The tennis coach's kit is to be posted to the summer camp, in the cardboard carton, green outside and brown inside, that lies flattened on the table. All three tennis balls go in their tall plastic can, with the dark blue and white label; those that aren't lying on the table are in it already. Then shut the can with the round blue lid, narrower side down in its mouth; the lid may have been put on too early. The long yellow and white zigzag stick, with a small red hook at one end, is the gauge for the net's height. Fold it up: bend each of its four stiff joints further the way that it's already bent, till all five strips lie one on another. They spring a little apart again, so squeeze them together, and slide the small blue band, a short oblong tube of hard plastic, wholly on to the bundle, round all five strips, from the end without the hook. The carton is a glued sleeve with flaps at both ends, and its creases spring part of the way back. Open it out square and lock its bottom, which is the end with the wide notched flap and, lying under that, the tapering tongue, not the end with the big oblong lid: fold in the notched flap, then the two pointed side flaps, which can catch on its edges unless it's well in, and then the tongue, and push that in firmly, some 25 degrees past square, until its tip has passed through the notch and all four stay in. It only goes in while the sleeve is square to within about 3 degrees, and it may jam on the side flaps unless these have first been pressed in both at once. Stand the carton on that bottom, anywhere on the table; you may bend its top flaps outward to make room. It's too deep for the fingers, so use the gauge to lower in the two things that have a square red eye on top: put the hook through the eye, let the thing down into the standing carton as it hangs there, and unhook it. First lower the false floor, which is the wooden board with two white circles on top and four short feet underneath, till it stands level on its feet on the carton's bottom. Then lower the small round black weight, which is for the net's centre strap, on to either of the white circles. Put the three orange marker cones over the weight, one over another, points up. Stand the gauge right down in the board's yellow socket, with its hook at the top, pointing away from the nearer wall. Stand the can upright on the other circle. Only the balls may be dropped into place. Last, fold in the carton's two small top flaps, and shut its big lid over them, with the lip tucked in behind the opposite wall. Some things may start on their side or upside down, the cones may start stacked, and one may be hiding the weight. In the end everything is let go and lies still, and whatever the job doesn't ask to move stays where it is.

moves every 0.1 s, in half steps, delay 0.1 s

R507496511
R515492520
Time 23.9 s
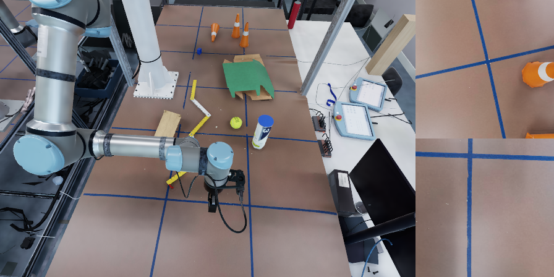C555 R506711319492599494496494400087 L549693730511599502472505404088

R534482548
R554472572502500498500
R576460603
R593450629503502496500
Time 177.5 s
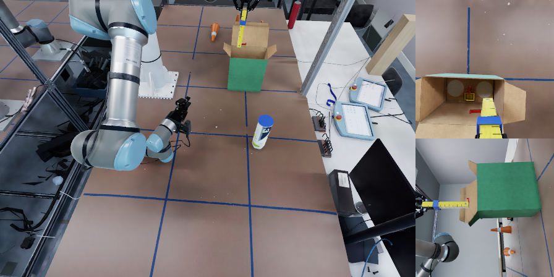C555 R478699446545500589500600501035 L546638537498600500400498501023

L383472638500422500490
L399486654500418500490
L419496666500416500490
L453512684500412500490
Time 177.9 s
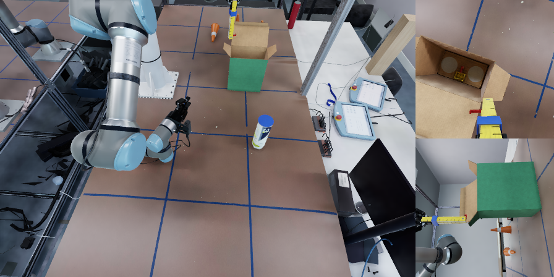C555 R478699446545500589500600501035 L533635554498600500405498469023

L479526698500410500490
L513542706500406500490
L537554709500402500490
L570568697500400500490
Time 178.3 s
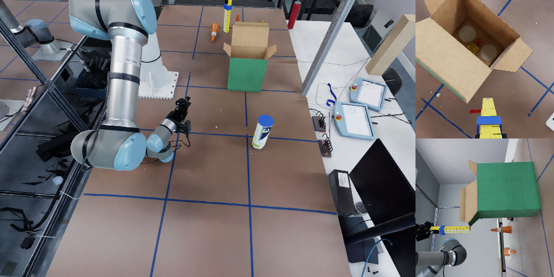C555 R478699446545500589500600501035 L531639578498600500424498436023

L595578685500400498490
L615588673500402498490
L628594665500402500490
L636600662500402500490
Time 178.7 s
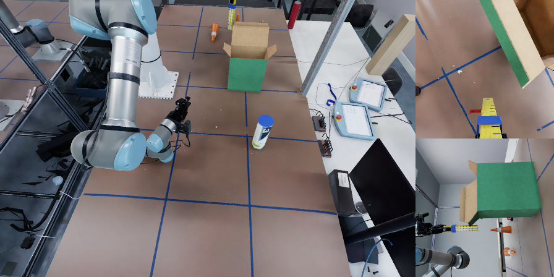C555 R478699446545500589500600501035 L543648599499600499456499410023

L642602659500402500490
L644602659500402500490
L643602657500402500490
L643602657500402500490
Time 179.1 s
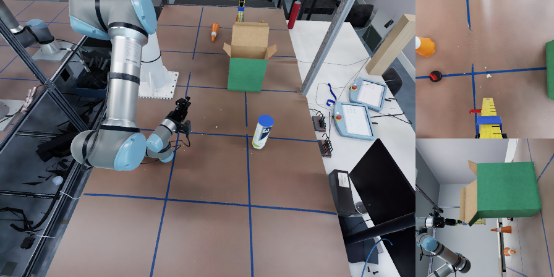C555 R478699446545500589500600501035 L560661618499600499496499400023

L643604657500404500490
L636608650500404500490
L629614643500404500490
L606626619500424500490
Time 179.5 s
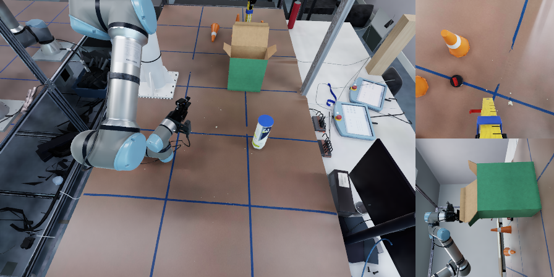C555 R478699446545500589500600501035 L577674636499600499535499406023

L585638598500442500490
L559638567500464500490
L538634543500480500490
L519614524500490500490
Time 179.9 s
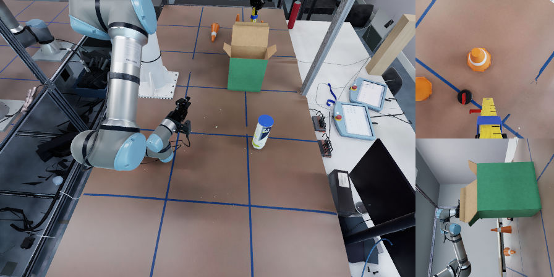C555 R478699446545500589500600501035 L587690647500600499556499417023

L510592513
L505560507
L502538504
L502520502
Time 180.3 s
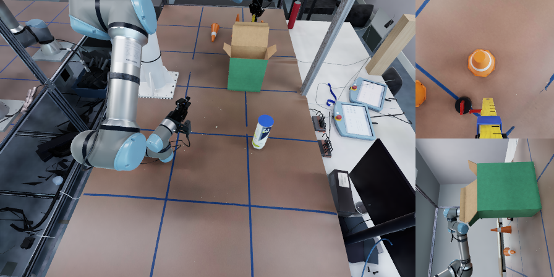C555 R478699446545500589500600501035 L588700648500600499557499418023

L500510502
L500506502
hold
hold
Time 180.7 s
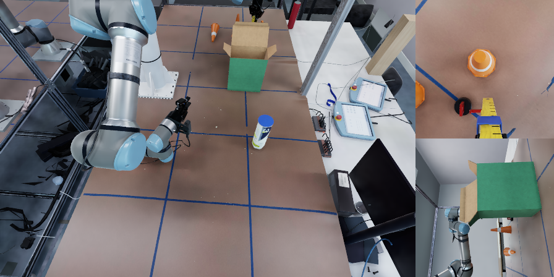C555 R478699446545500589500600501035 L588701648500600499557499418023

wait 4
L498504502
L497510504
L495520509
L493528511498498498490
L493530511
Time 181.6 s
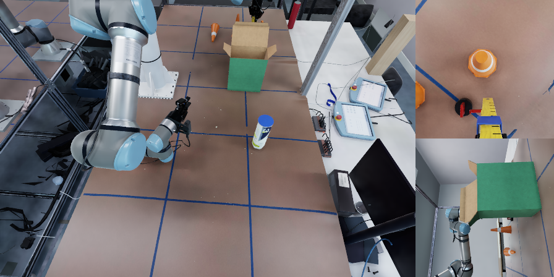C555 R478699446545500589500600501035 L587703649500600499557499418023

L493528511
L490520513
L488514516
L483508522
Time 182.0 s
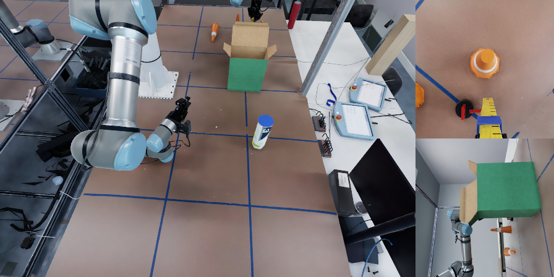C555 R478699446545500589500600501035 L587706651500600498558498419023

L480504529
L479500527
L481498527
L486488520
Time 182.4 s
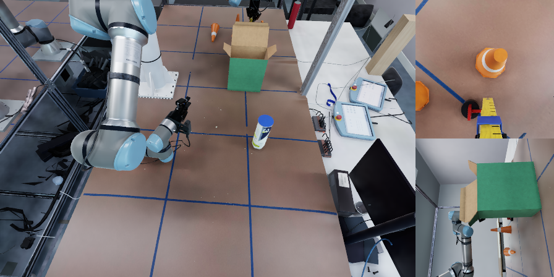C555 R478699446545500589500600501035 L584707654500600498558498419023

L492480513
L497470506
L499464504
L500450502
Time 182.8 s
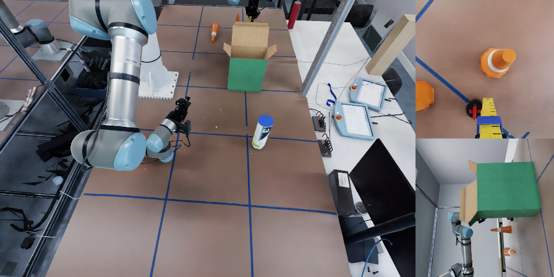C555 R478699446545500589500600501035 L583705655500600498558498419023

L500438500
L503424494
L506414487498502500490
L510412470498514500490
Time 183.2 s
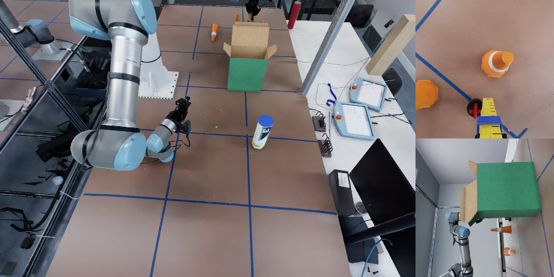C555 R478699446545500589500600501035 L583698656500600498558499419023

L516414456498526500490
L524412432500542498490
L529410416500552498490
L535404399500562498490
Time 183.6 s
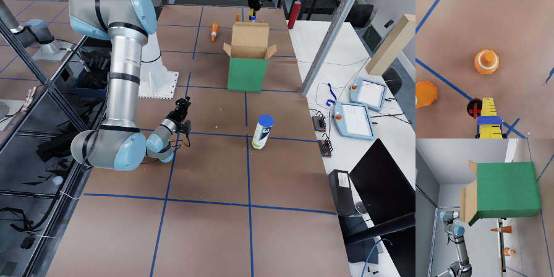C555 R478699446545500589500600501035 L585688650500600498548498412023

L540400386500568498490
L541396380500572500490
L542396376500574500490
L542394374500574500490
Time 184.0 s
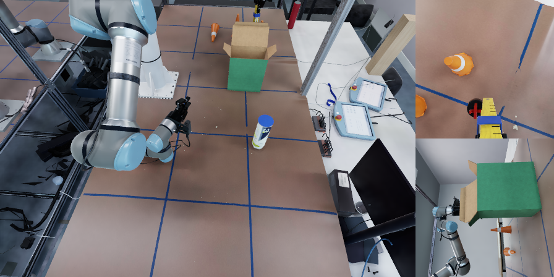C555 R478699446545500589500600501035 L589677636499600498522498402023

L544394373498574500490
L544394373498574500490
L544394373498574500490
L544394373500576500490
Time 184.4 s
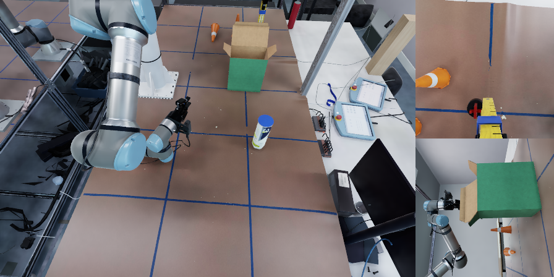C555 R478699446545500589500600501035 L595665621498600498491498400023

L542392372500576500490
L542392372500576498490
L542392374500576498490
L540394372500574498490
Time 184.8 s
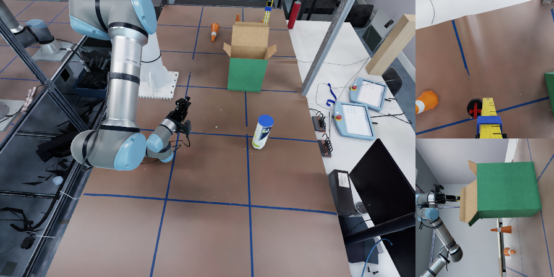C555 R478699446545500589500600501035 L600653606498600498460498408023

L538398372500574500490
L529404367500574500490
L521410364500576500490
L508418358500576500490
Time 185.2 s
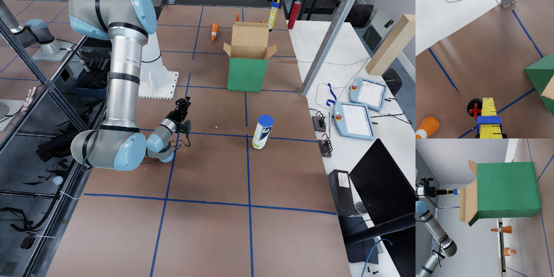C555 R478699446545500589500600501035 L604641590497600499434498425023

L499426353500576500490
L486436348500576500490
L478442346500576500490
L468452347498574500490
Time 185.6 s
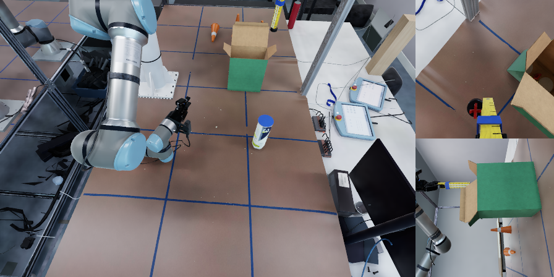C555 R478699446545500589500600501035 L604633573497600500414498449023

L460460350498574500490
L447474358498568500490
L438484365500562500490
L424500377500552500490
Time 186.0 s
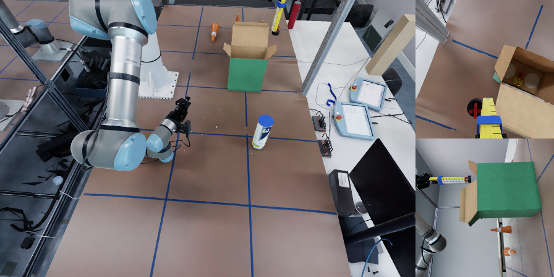C555 R478699446545500589500600501035 L599629556497600500403497477023

L413514386500544500490
L404524397500538500490
L401528406500534500490
L406530415500530500490
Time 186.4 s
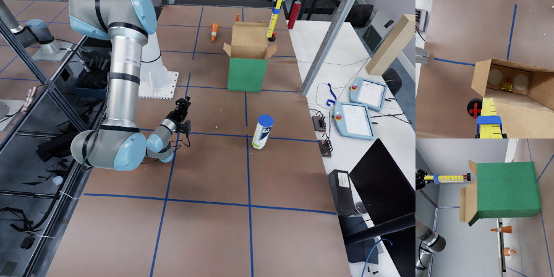C555 R478699446545500589500600501035 L589631543497600501400497495023

L412528425500528500490
L423524435500524500490
L434520444500520498490
L448516456500516498490
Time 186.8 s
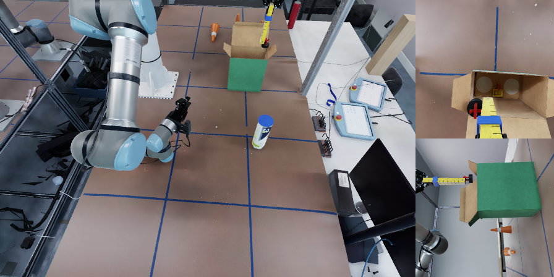C555 R478699446545500589500600501035 L579635534497600502400497506023

L459510465498512498490
L471506478498508500490
L482502486
L491502491
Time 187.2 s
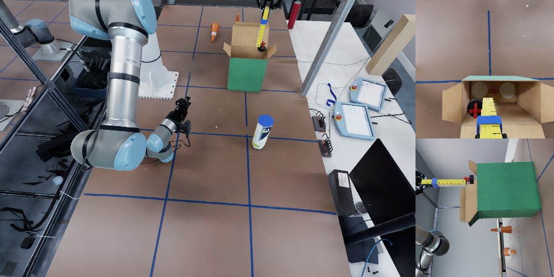C555 R478699446545500589500600501035 L574636530497600501401497510023

L495500495
L496500497
hold
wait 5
L504504499
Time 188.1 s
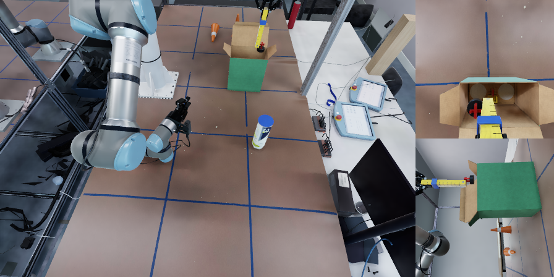C555 R478699446545500589500600501035 L574637530497600501401497511023

L506508499
L506518499
L506526501
L504540501
L504550503
L502558504
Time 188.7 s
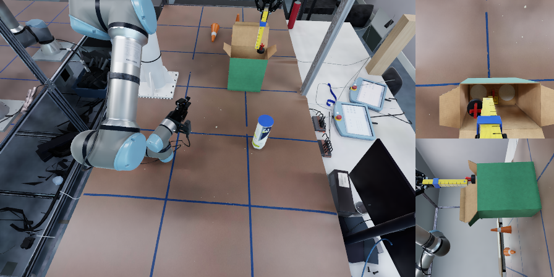C555 R478699446545500589500600501035 L574640529497600501401497511023

L502562502
L502572502
L502582502
L502598502
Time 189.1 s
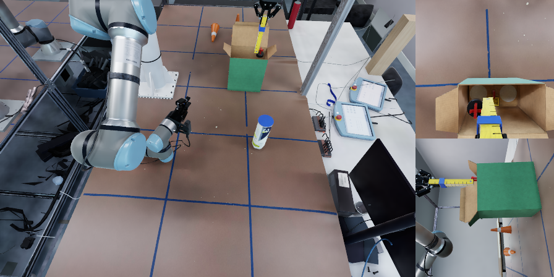C555 R478699446545500589500600501035 L574647529497600501401497511023

L502610502
L502620502
L502626504
L501630504
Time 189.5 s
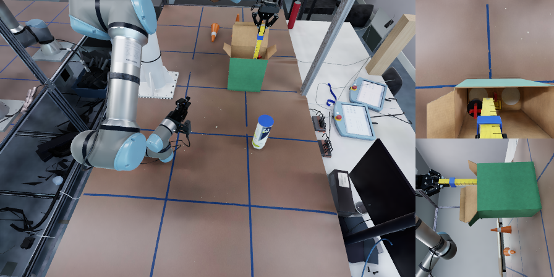C555 R478699446545500589500600501035 L574660529497600501401497511023

L501630504
L501630504
L501628504
L502620504
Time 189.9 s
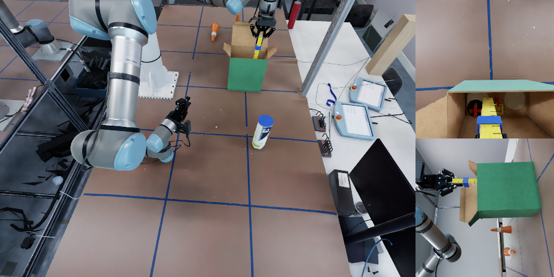C555 R478699446545500589500600501035 L574675529497600501401497511023

L502612504
L502598502
L502586502
L501570504
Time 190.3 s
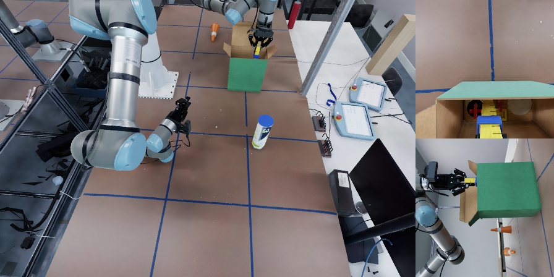C555 R478699446545500589500600501035 L574688529497600501401497511023

L501560504
L501552504
L502548504
L502544504
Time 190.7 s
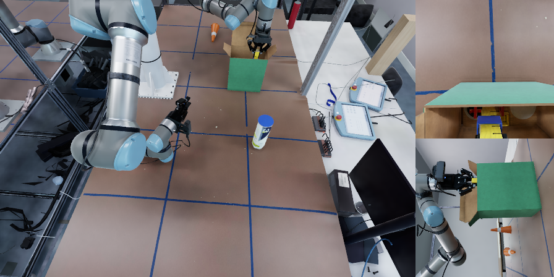C555 R478699446545500589500600501035 L574695529497600501401497511023

L502540504
L495530505
L487520506
L476514505
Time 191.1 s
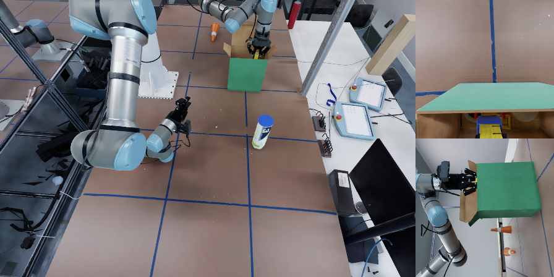C555 R478699446545500589500600501035 L574699530497600501401497511023

L471508506
L469504506
L469504506
L477504507
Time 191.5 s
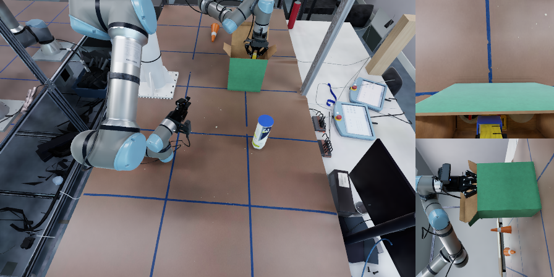C555 R478699446545500589500600501035 L570699530497600501401497511023

L485504506
L493504505
L497504504
L499502504
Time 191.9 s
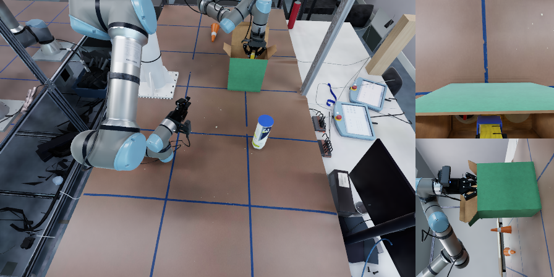C555 R478699446545500589500600501035 L568699530497600501401497511023

L500502502
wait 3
L500488500
L500474500
L500438500
L502404498
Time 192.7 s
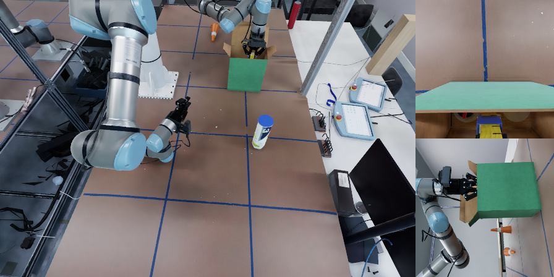C555 R478699446545500589500600501035 L568699531497600501401497510023

L504358498
L504328498
L504304498
L504290498
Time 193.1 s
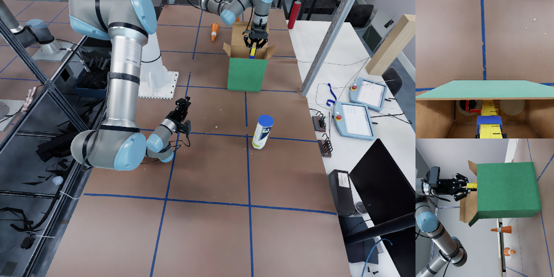C555 R478699446545500589500600501035 L568682531497600501401496510023

L502294498
L502302498
L502326498
L502348498
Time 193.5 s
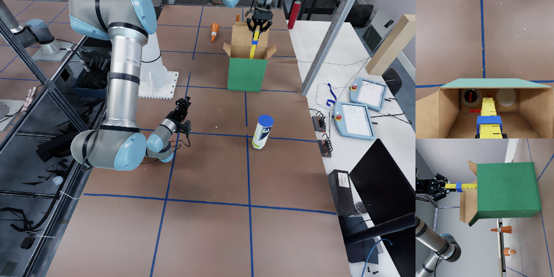C555 R478699446545500589500600501035 L568659531497600501401496510023

L502380498
L502406498
R509492507502500498500 L496434499493502495490
R516484512503498496500 L490456501489506489490
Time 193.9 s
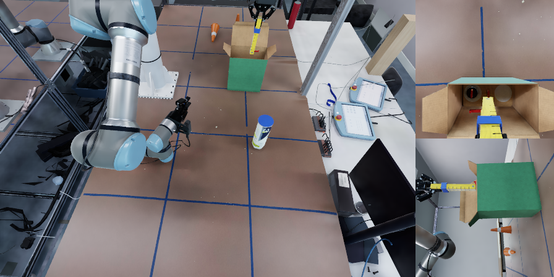C555 R478699446545500589500600501035 L568646530497600501401497510023

R536464530507494489500 L474470503473512479490
R554446543510492483500 L463478507462518471490
R579422562513488474507 L449480511445524461490
R599404578516484466507 L435480510432530454490
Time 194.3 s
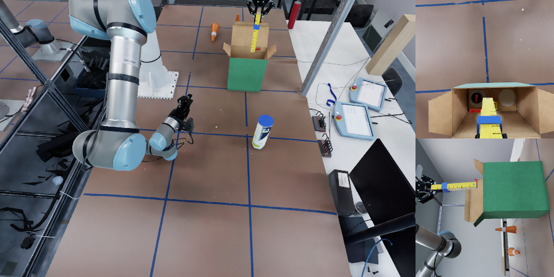C555 R483694450543494590505600504035 L566643531506599490401507515023

R614388588515480460511 L423478510421534454490
R625378597514478454511 L415474513415536454490
R630372600512476450512 L409472514412538457490
R634370602509476448507 L407470514410540461490
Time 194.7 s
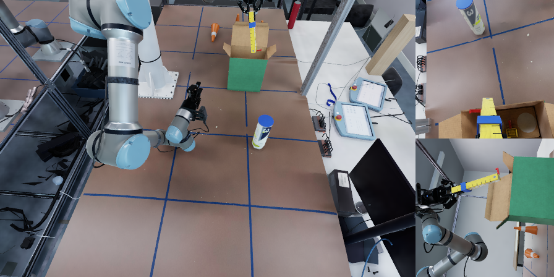C555 R497681461533482593521597512043 L558641532520588457408532522023

R634370602505476445510 L405470516409542465490
R634370602501476443507 L404470519407544470490
R632370602497476442509 L406470520410546473490
R632370600494478440507 L408472520410548477490
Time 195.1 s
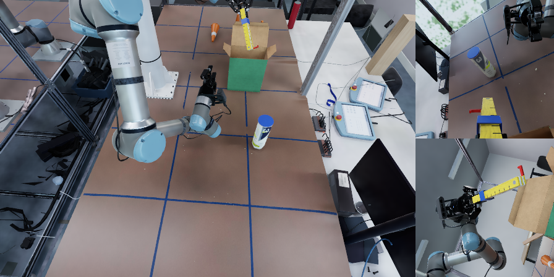C555 R513666474518474595541590517050 L547638533521563425418553521023

R623378595491480443509 L418476521421546482490
R616386588489482445506 L426480522427542485490
R601402576490486453507 L440484520444536489490
R587416565489488459505 L454490516457528492490
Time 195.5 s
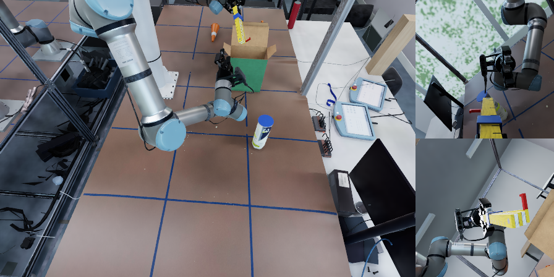C555 R527651485504475597559578518057 L538635534509534407426565516023

R567434550492490469500 L469494512473518493490
R551450538493494475500 L483496506483510496490
R533468524494496483500 L490496503492506497490
R520480516497498490500 L496498502
